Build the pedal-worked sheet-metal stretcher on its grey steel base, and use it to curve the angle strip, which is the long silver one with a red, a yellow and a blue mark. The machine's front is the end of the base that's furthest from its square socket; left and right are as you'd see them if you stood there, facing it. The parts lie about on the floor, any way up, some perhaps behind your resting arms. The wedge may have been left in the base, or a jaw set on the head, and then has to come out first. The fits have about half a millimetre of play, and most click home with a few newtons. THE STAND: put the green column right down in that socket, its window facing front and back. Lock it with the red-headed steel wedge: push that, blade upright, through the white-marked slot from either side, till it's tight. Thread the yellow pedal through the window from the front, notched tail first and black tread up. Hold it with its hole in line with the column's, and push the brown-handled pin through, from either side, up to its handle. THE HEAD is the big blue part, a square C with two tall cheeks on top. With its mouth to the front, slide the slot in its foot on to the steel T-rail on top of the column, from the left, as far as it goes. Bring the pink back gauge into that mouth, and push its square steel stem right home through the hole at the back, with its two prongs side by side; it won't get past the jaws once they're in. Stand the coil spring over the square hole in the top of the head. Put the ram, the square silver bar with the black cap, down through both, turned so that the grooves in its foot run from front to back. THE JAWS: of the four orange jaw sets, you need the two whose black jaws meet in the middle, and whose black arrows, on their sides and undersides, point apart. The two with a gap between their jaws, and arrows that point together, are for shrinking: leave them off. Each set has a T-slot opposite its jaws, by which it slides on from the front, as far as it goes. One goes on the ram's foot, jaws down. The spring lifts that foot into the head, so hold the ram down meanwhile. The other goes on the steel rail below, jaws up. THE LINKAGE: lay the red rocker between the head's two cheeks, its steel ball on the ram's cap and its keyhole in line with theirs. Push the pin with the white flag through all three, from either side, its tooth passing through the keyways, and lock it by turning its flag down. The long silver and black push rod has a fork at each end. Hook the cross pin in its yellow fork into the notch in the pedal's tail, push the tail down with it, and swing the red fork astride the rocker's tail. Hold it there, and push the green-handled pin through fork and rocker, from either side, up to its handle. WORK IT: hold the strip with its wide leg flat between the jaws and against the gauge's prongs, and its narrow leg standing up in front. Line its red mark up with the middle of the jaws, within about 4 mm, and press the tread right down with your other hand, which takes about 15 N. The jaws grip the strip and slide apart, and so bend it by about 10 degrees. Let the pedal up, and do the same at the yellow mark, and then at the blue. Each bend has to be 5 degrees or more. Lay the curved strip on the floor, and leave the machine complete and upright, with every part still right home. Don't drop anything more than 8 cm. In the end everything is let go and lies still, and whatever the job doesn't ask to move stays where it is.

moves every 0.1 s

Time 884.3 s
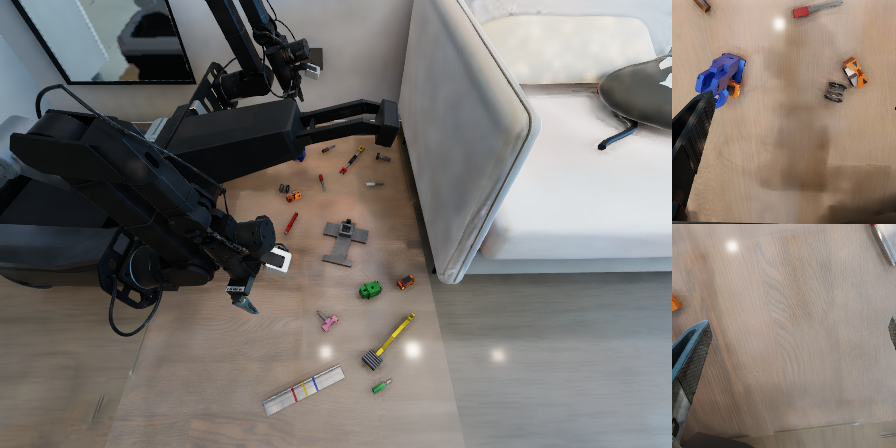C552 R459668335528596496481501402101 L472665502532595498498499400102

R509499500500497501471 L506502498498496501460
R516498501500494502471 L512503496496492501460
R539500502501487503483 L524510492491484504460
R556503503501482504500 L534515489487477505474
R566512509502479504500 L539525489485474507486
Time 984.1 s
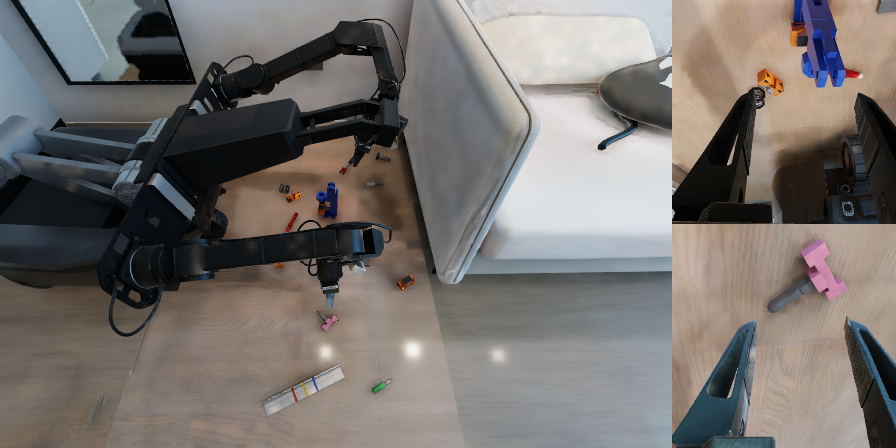C552 R494727356502594466518467407050 L516685461473596489487486402055

L489495506487514500500
L488510501488518502500
L487516499487521503500
L488521498485523502500
L486526496484524502500
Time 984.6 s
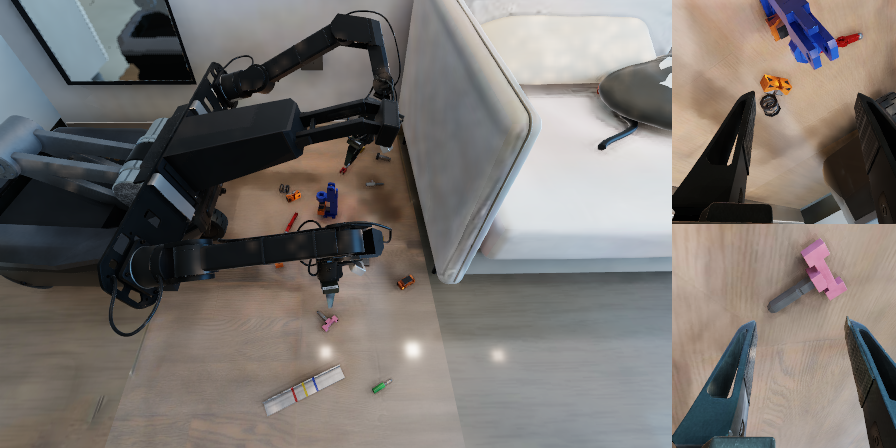C552 R494727356502594466518467407050 L511689460464590474455459421055

L487529499482524500500
L489529501480523498500
L493528506479521495500
L495527508478520493500
L497526512479518490500
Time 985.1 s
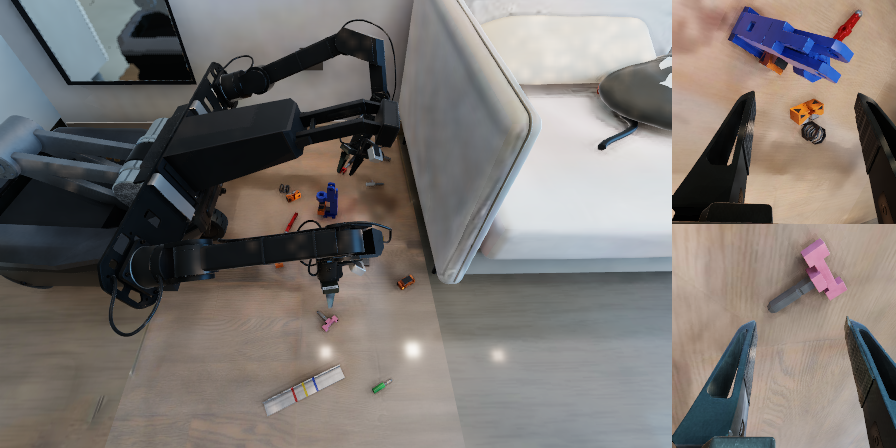C552 R494727356502594466518467407050 L508700460458579455425442467055

L498525514479517488500
L500522517480515485500
L501520519482513482500
L501518518483510482500
L500517516483508484500
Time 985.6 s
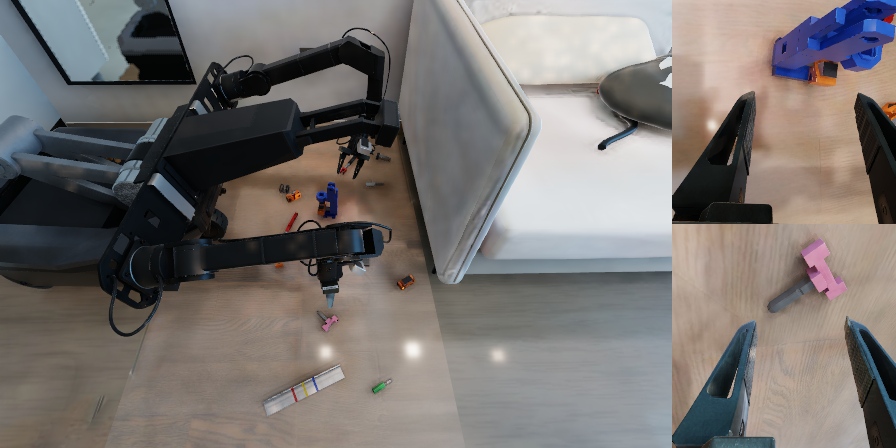C552 R494727356502594466518467407050 L510708465468570436407464508055

L497522510480506484500
L495526506477505483500
L488533495474501487500
L483537485473497491500
L479532483476495495500
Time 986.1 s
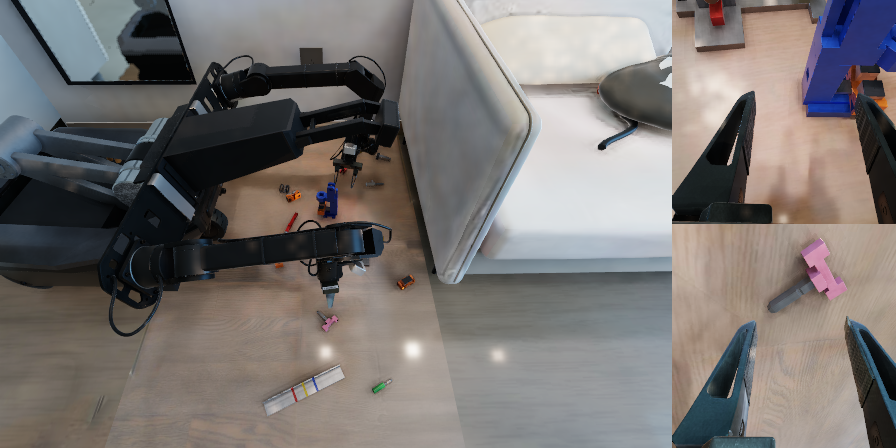C552 R494727356502594466518467407050 L507720462481542411402494518055

L479523485480495497500
L484512490486497498500
L488507494491499498500
L494504498496499499500
L498502499
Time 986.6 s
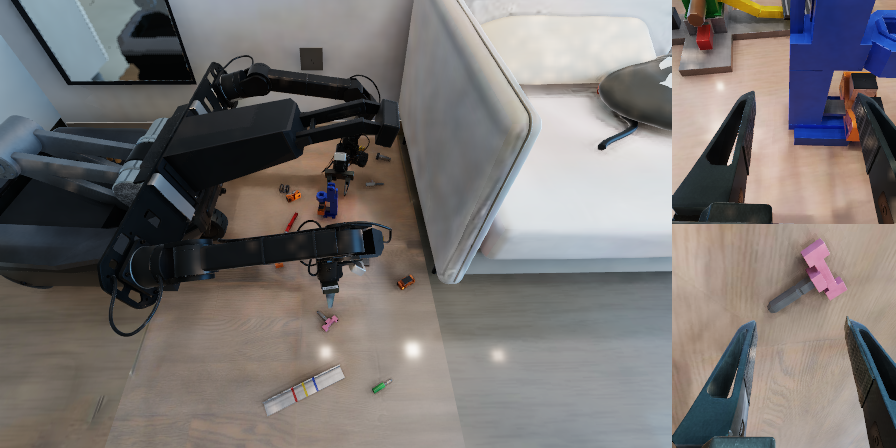C552 R494727356502594466518467407050 L502725459486527405401501515055

hold
hold
hold
hold
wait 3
L498502495
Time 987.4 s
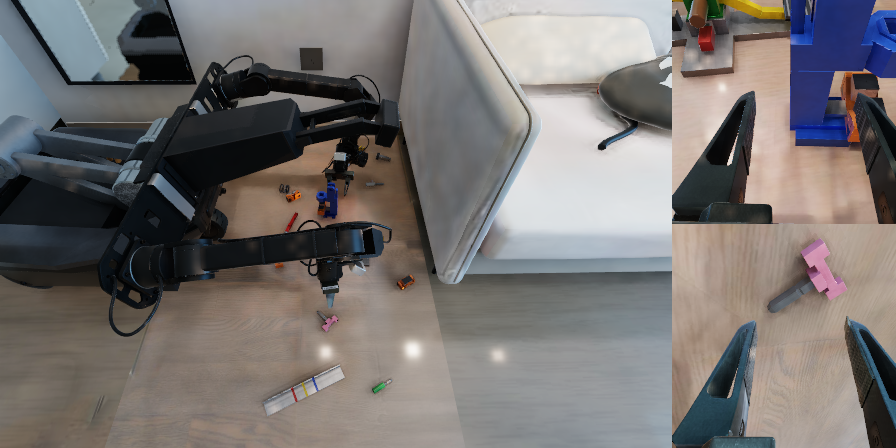C552 R494727356502594466518467407050 L502725459486526404401501514055

L497503491
L494505482500501501500
L492508477
L493507477
L494505482
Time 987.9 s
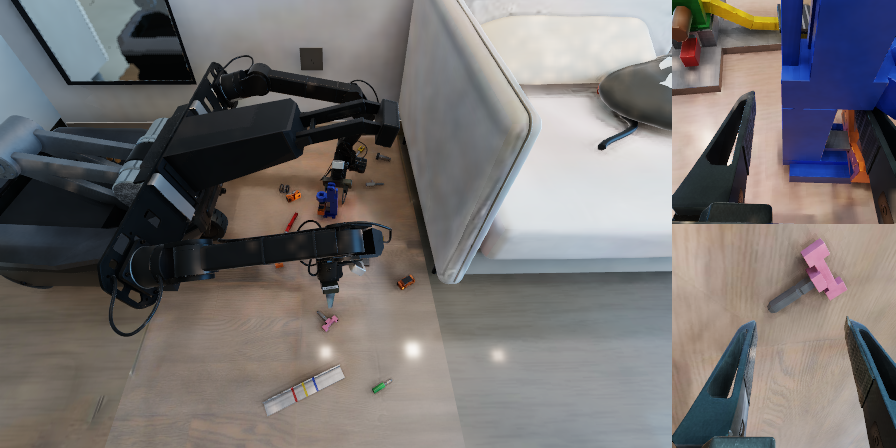C552 R494727356502594466518467407050 L500728450486526404401500515055

L497504488
L498503491
L499502495500500500460
L500501498500500500460
L500500500500500500460
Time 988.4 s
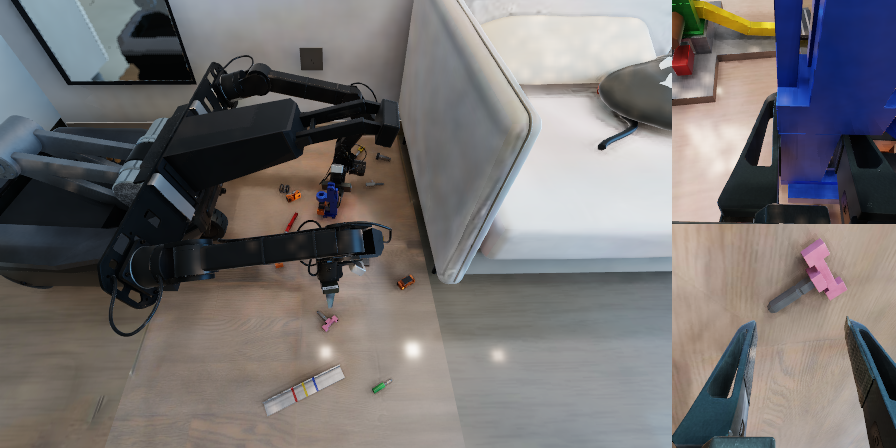C552 R494727356502594466518467407050 L499729447485525404401500515027

L500500500500500500475
L500501500500500500475
L500501500501500500475
hold
hold
hold
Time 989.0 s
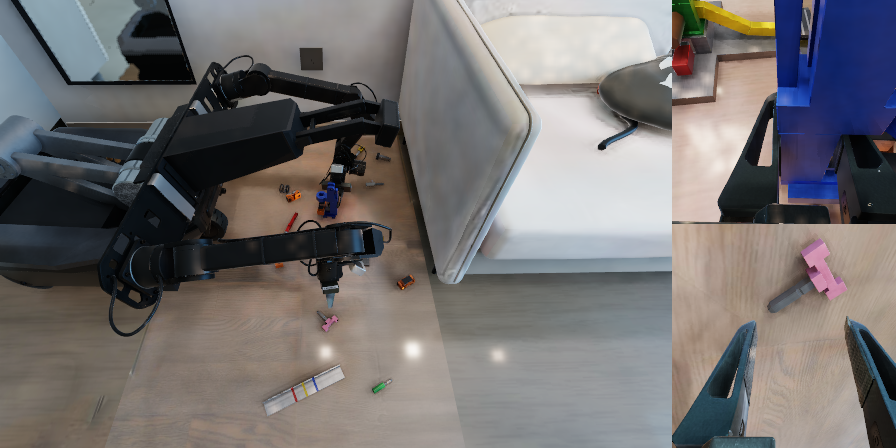C552 R494727356502594466518467407050 L499729447486525404401500515027

hold
R502502503502503500500 L500495500
R503504507504507499500 L500489500
R509508516509516496500 L504477498
R512512523513522495500 L510465494499500498490
R514513527515525496500 L529464482499499494490
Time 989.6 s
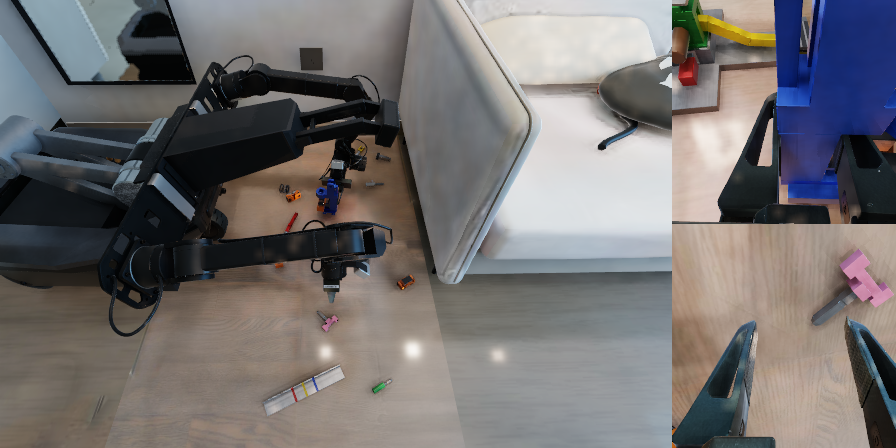C552 R497730363500598481493481402050 L500722446485529406401499515027

R514513528516526498500 L543470472500497493490
R515511529517527499500 L550474467499495493490
R516509528516528499500 L553473466498494493490
R516507528516528501500 L548476462495493498490
R516505529516527503500 L543478458492491504490
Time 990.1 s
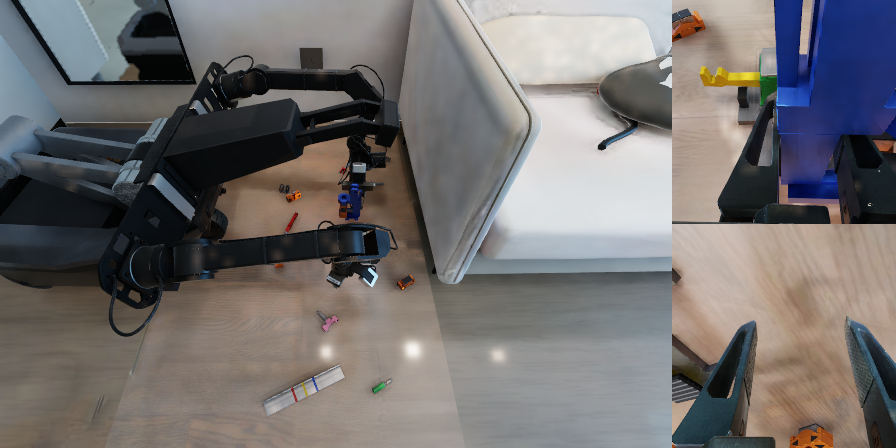C552 R504734378498599512446509416050 L521713430496530405400500505027

R518503528516527505500 L526487465493495503490
R518501528517526506500 L511496474495499499490
R518499526517526507500 L502501484
R518497526516526509500 L501499489
R518494525516525511500 L503496494
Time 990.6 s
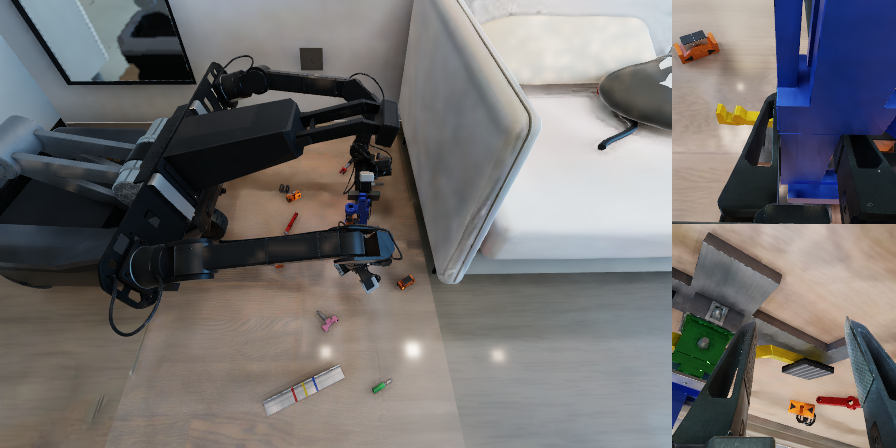C552 R512733390499592540415519452050 L524714421498527404400498502027

R519493525517524511500 L505493497
R518491522516522512500 L504493498
R517490520516521514500 L503494498
R515490516513517512500 L503494498
R513492512510513510500 L503494498
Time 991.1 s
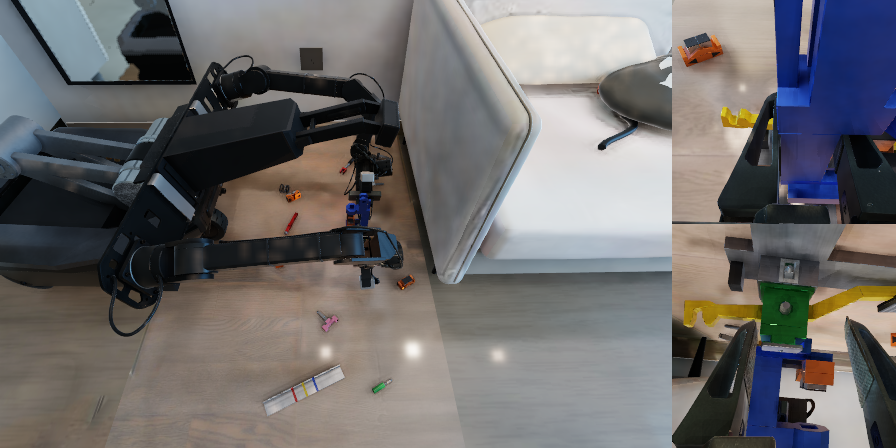C552 R521727402500575566400505495050 L525714421498527404400499502027

R508495509507508507500 L502494498
R505498505505505504500 L502496499
R501500503502502502500 L502497500
L502498500
hold
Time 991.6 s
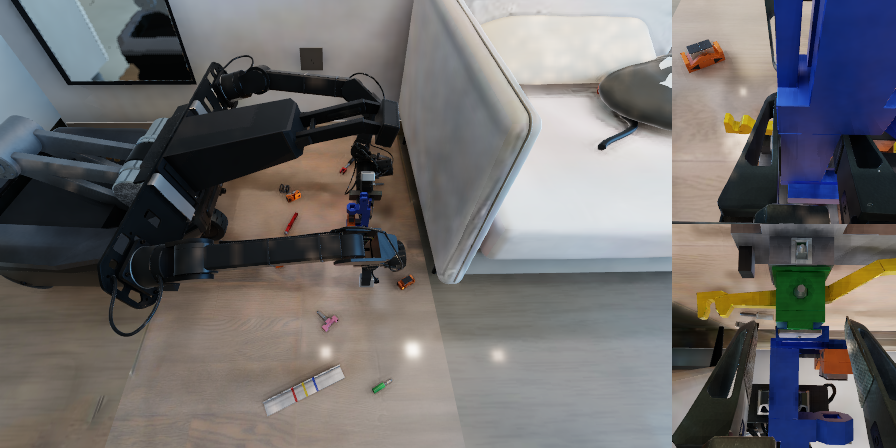C552 R522726403501571570400500501050 L525713420498525403400500502027

hold
hold
hold
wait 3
R500504503
R500507506 L501499500
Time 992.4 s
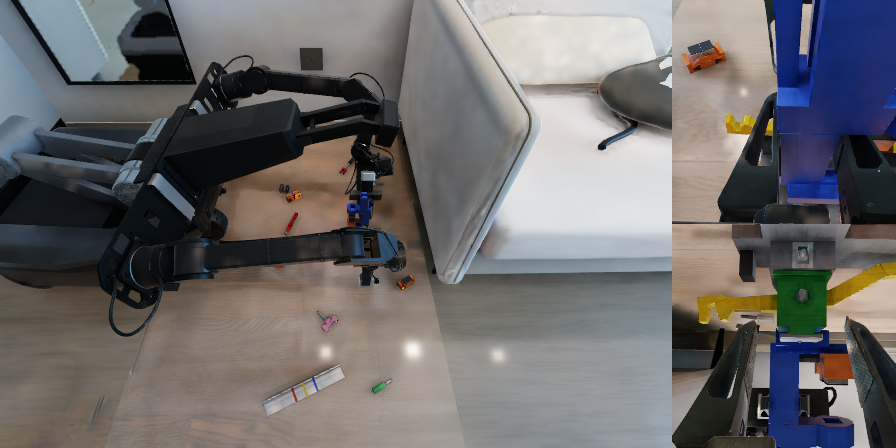C552 R522727404501572570400500501050 L525712420498525403400500502027

R498512511
R498515516501500501500 L502498499
R499514516 L501498499
R500512513 L501499499500499500490
R501507510
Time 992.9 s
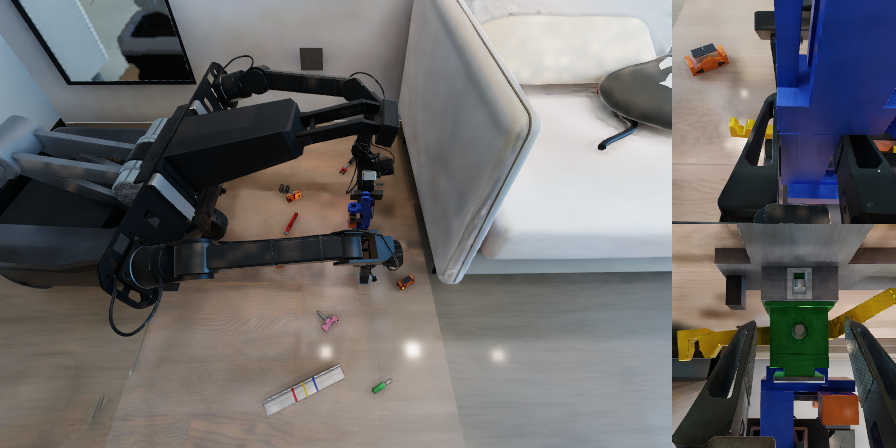C552 R522733409500571570400499501050 L526711420499525403400500501027

R501505509
R500503505500500500460
R500501503500500500460
R500499501500500500464
R500499501500500500467
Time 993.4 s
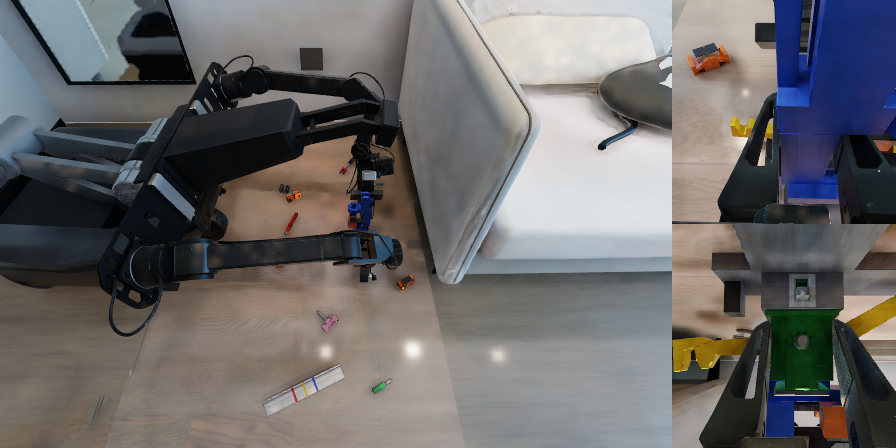C552 R522735411500572570400499501034 L526712420499525403400500501027

R500499501500500500467
R500499501500500500467
R498503499499500500490
R495506497498500501490
R496506497
R496505497
R496505498
R496505498
R496505498
R496505498
R496504499
R496504499
R496504498
R496505498 L499500500
R496504499
R496504499
R496504499 L500499498
R496504499 L500499496
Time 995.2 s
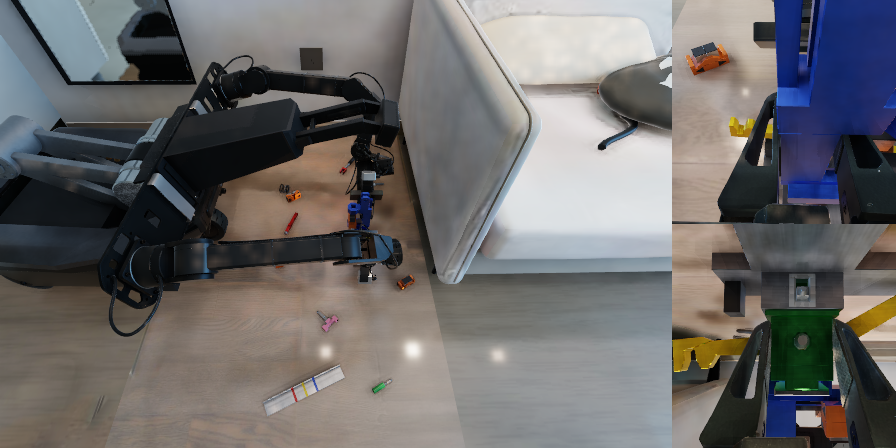C552 R522735411500572570400499501034 L526712420499525403400500501027

R496504499 L499499496
R496504499 L499500496
R496504499 L499501495
R496504499 L499501494
R496504499 L498501495
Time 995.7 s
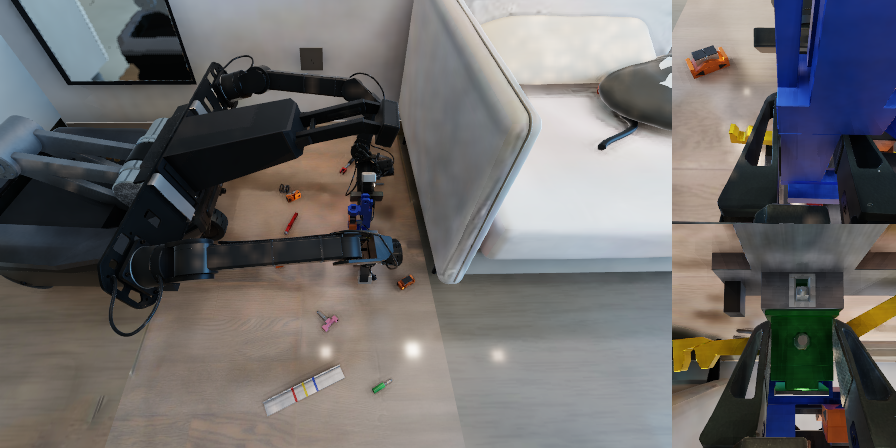C552 R522735411500572570400499501034 L526712418500526403400500501027

R496504499 L498500496
R496504499 L498500498
R496504499 L498500498
R496504499 L498500498
R496504499 L498500498
R496504499 L498500498
R496504499
R496504499
R496504499
R496504499
R496504499 L499499496499500500490
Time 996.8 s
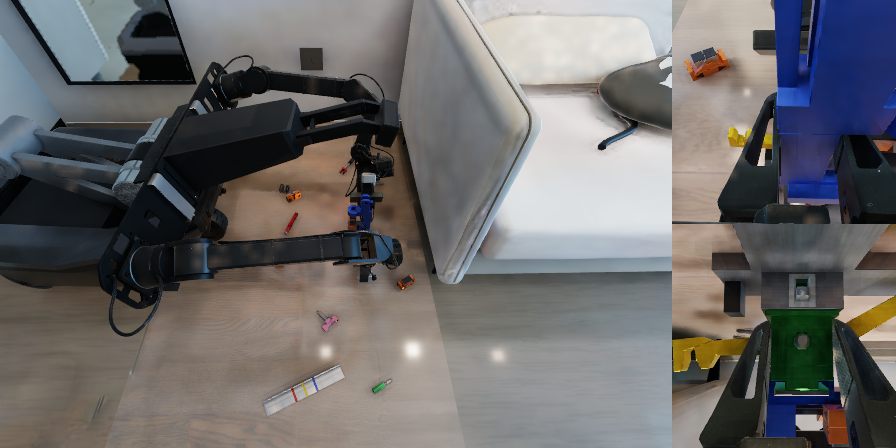C552 R522735411500572570400499501034 L526712417500525403400501501027

R496504499 L499498493
R496504499 L499498490
R496504499 L499498488
R496504499 L499498487
R496504499 L499498487
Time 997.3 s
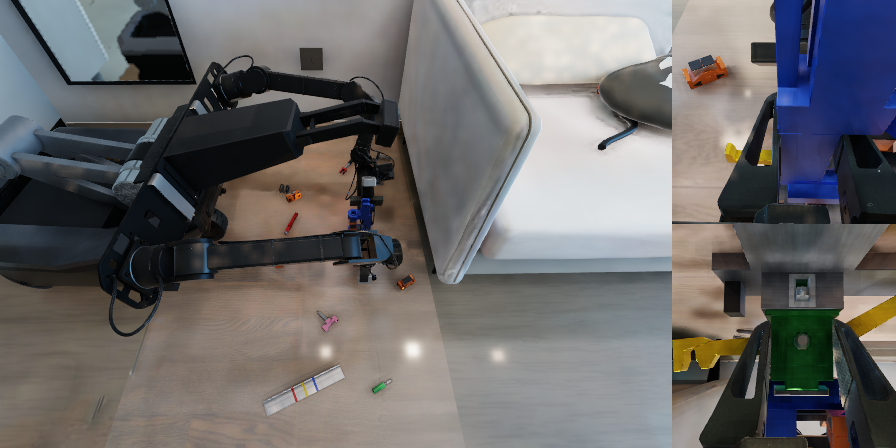C552 R522735411500572570400499501034 L526712413500525403400501500027

R496504499 L499498488498501500490
R496504499 L498497489
R496504499 L498496491
R496504499 L499495491
R496504499 L498494490498501500490
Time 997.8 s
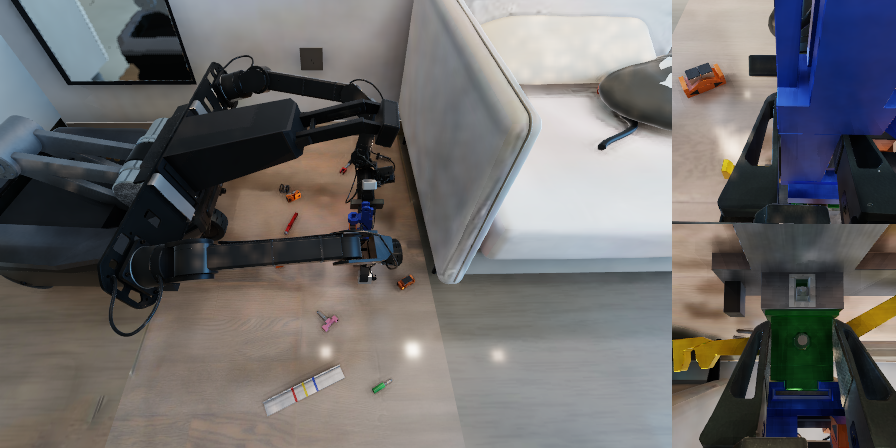C552 R522735411500572570400499501034 L526712410500525403400501501027

R496504499 L497494490497501500490
R496504499 L498494493497501500490
R496504499 L498494494
R496504499 L498493494
R496504499 L498493494
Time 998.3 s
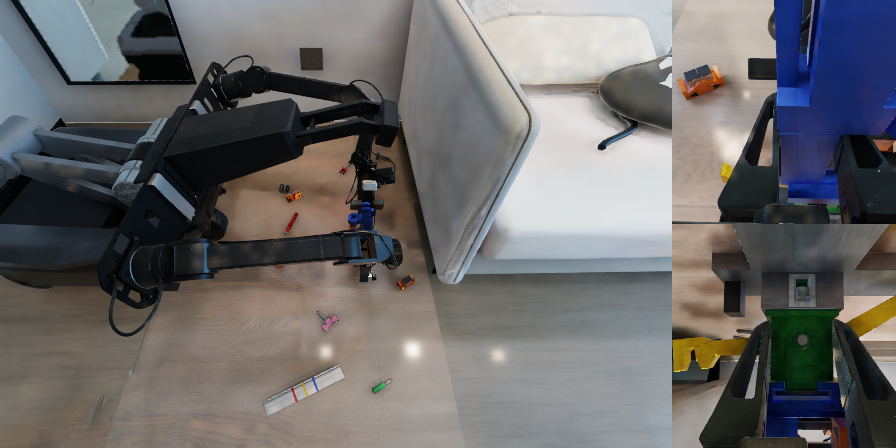C552 R522735411500572570400499501034 L526712409499525403400501501027

R496504499 L498493494
R496504499 L498494494
R496504499 L498494494
R496504499 L498493494
R496504499 L499496497499500500490
R496504499 L500500500500500500490
R496504499499500501516 L500500500500500500514
R496504499499500501516 L500500499500500500512
R496504499499500501514 L500500499500500500510
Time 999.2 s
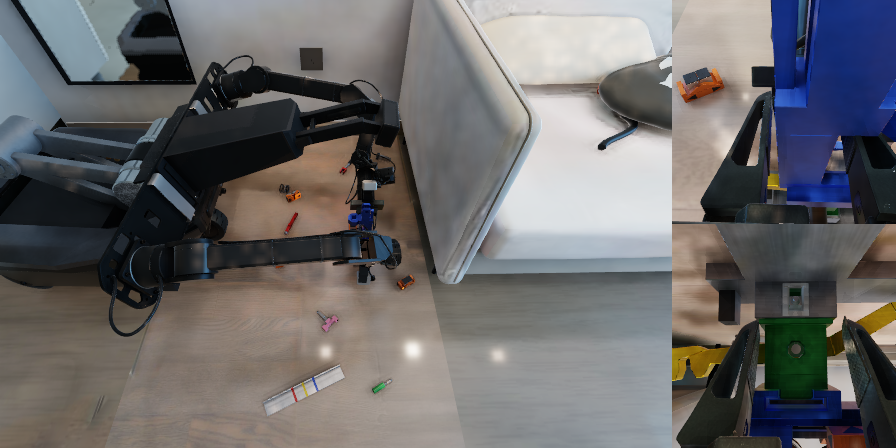C552 R521736411500573568400498501048 L526711409499524403400500501037

hold
hold
hold
hold
R501495496 L501500505
R502491493 L500499509
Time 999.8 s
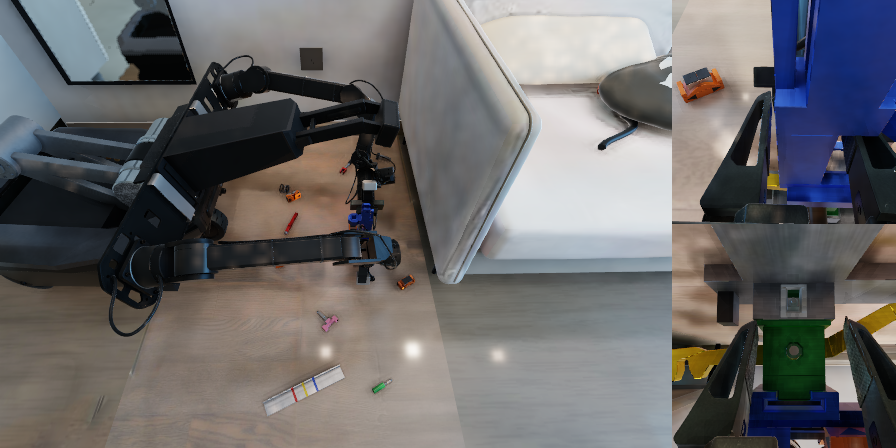C552 R521736410500573569400498501049 L525711409499524403400500501037

R502482486 L500497519
R505475481501500499500 L502494528
R507477483 L504495526
R507483487 L504497521
R503492494 L503501513
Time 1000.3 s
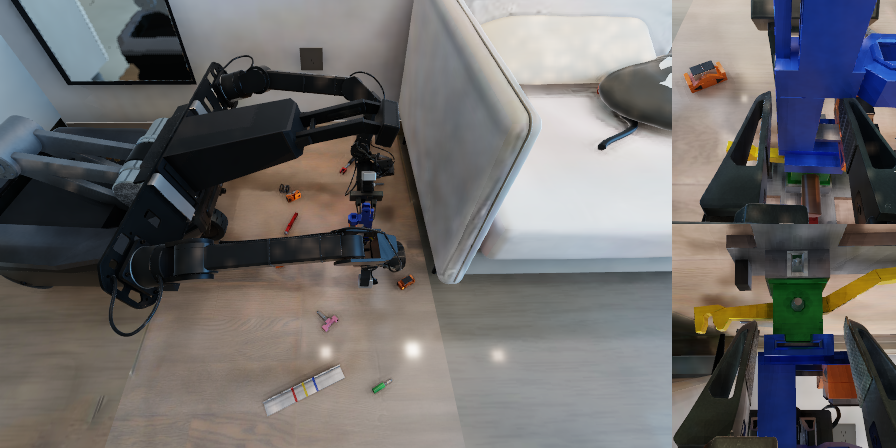C552 R522727403500572569400498502049 L525708416498523403400500501037

R502497498 L502502508
R502498500 L502502505
R502498501 L502502505
R502498501 L503503505
R502498501 L502502504
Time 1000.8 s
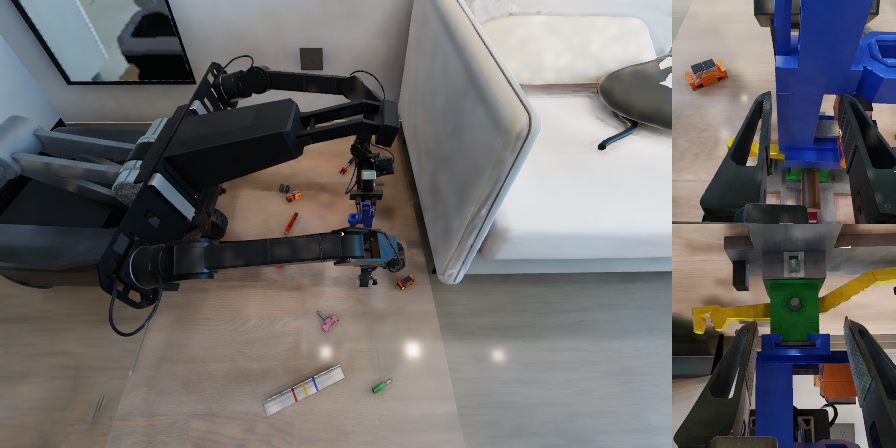C552 R521727403499573569400498502049 L525708417499523403400500501037

R502498501 L501502503
R502499501 L501502502
L500502501
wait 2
R496492496495500500491 L500503505502501500508
R491485493490499500491 L500505510503502500508
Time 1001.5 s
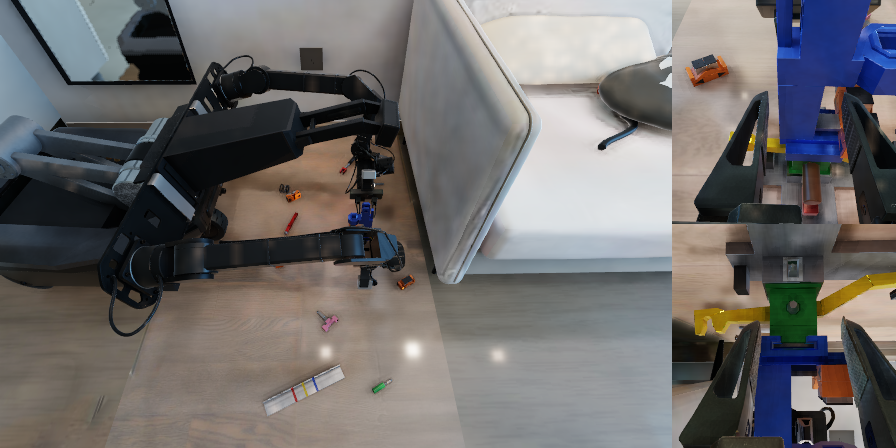C552 R520726401499576565400498501043 L525709419498525403400500502042

R484467497486500500495 L501503508502501500505
R480456501483500500500 L503500503
R483459510489500500500 L502498499
R490469515496501499500
R494486510
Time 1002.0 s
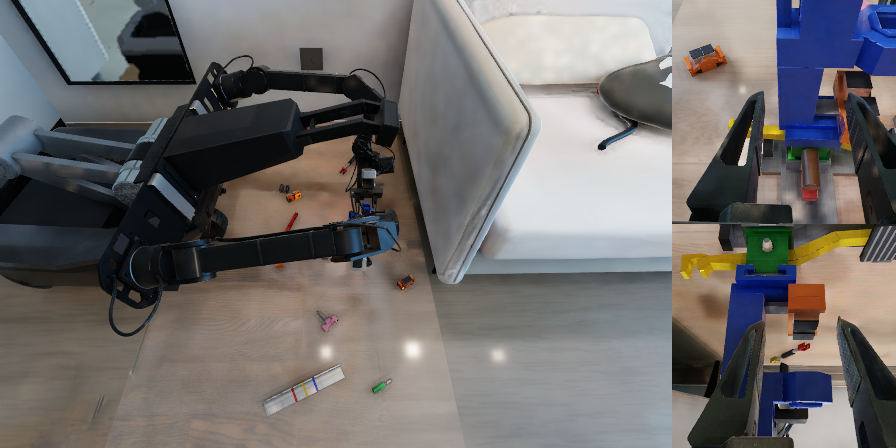C552 R515711403501587549400500502041 L525710420498526404400500502045

R495496504
hold
hold
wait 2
R500505503 L500501496
R500510506 L500502491
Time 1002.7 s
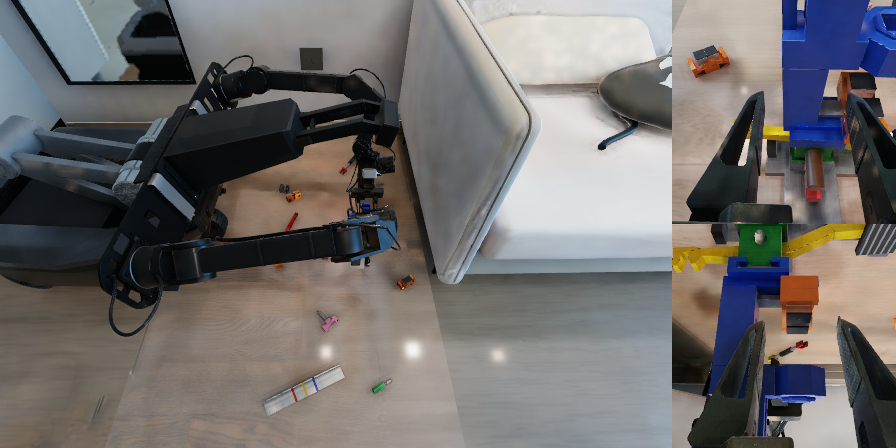C552 R514711404501587549400500503041 L527709420498526404400501502045

R500516510 L500504483
R499519513 L498506477
R500519511 L495507478
R500517510 L495506482
R501514507 L496505487
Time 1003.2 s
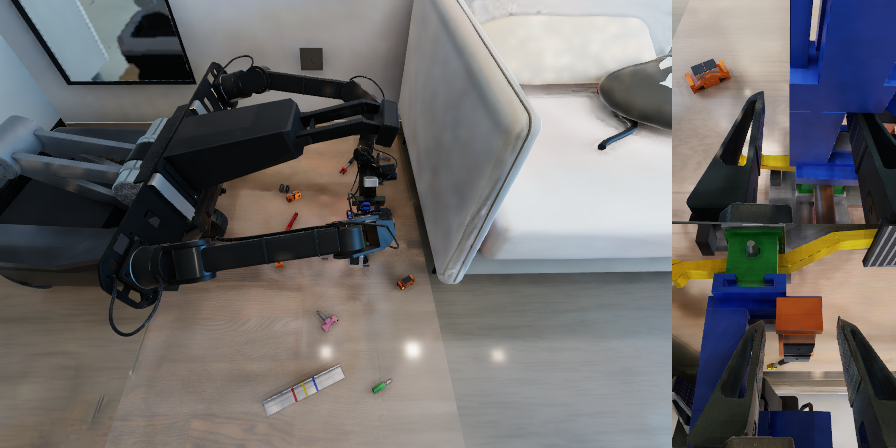C552 R514718409500587549400499503041 L527711412499526403400502502045

R501511506 L497504489
R501507504 L497503493499501501460
R501503502 L497503496499501501460
L497503498500501501470
L500502499501500500475
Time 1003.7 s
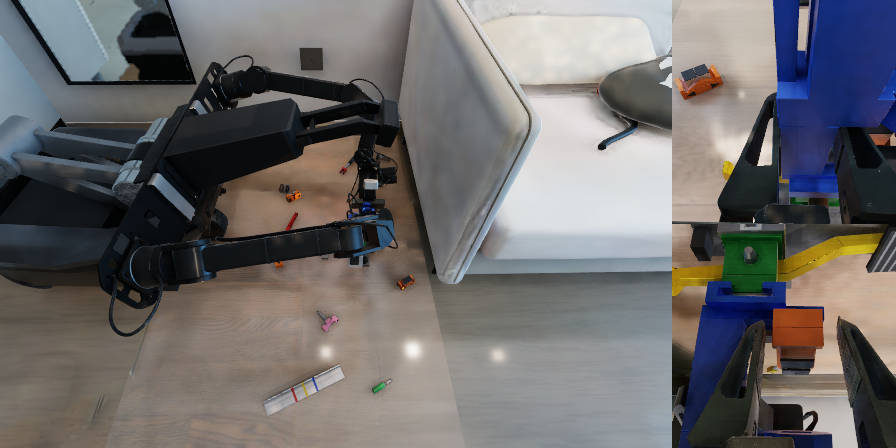C552 R514720410500587548400499503041 L526711410497525403400500503027

L500502499501500500475
L499503499501500499475
R501501501501500500460 L497507500502500500490
R500501500501500500460 L495513502504500501490
R499501500500500500474 L496512502504500501490
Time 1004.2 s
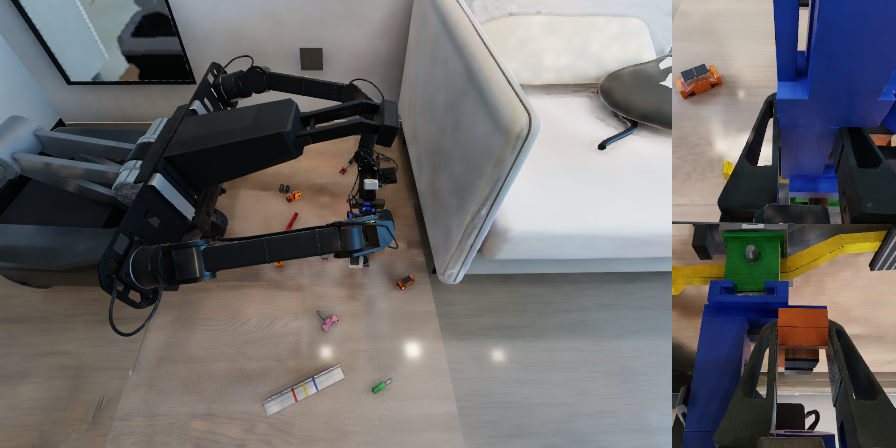C552 R515720410501587549400499503026 L526711410497525403400500503027

R499501500500499500475 L496511501503500501490
R500501500500500500475 L495510501503500501490
R499501500500500500475 L495510501503500501490
L495510501503500501490
L495510501503500501490
L495510501503500501490
L496510501503500501490
L495510501503500501490
L495510501503500501490
R497495495498500500490 L495510501503500501490
R493490490496500501490 L495510501503500501490
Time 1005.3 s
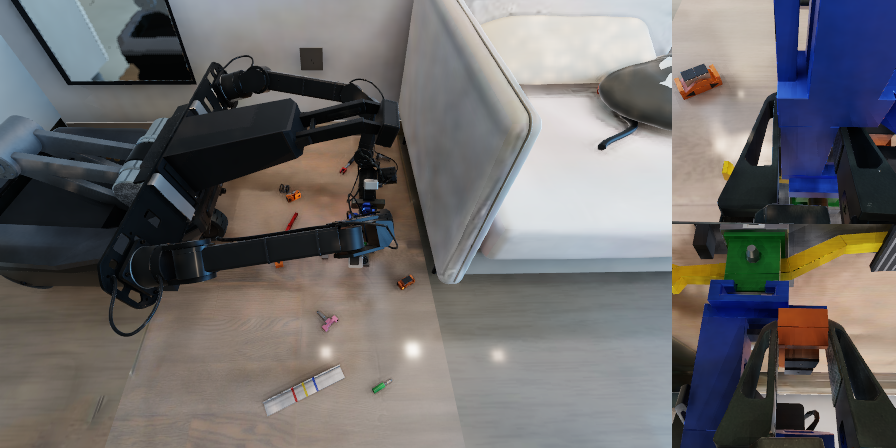C552 R514720410502587549400500503026 L526711410497525403400500503027

R487486475493501502490 L495510501503500501490
R483481460491502503490 L496510502503500501490
R495494452494502503490 L500511507504499501490
R512509448497504502490 L509513515507498499490
R528524436496507500490 L515515521508497497490
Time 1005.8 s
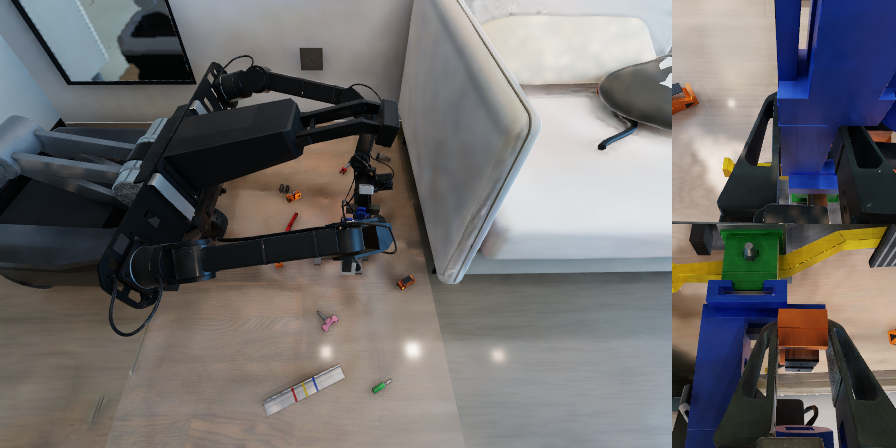C552 R509720404499585552400496505026 L521711405494522403400497506027

R500500500500500500490 L513513521507497498490
R500500500500500500490 L510512517506498499490
R498501501 L509511518506498500490
R498502495 L508511515506498499490
R498501494 L507511514505498500490
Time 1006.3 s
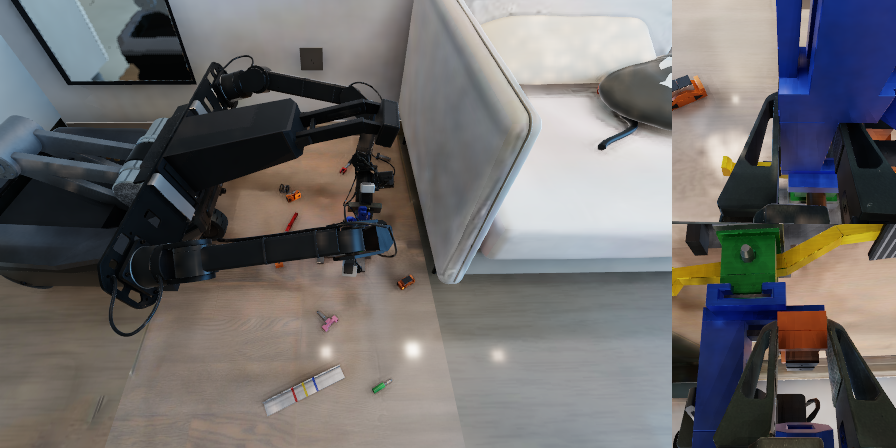C552 R511720405500583556400496507026 L523711406495523403400498505027

R498501494 L507511513505498500490
R498501494 L505512511505498500490
R498500494 L503512510505499500490
R498501495 L502512508505499500490
R498501495 L501512506505499500490
R498500495 L502512506505499500490
R498500495 L502511507505499500490
R498500495 L503511507505499500490
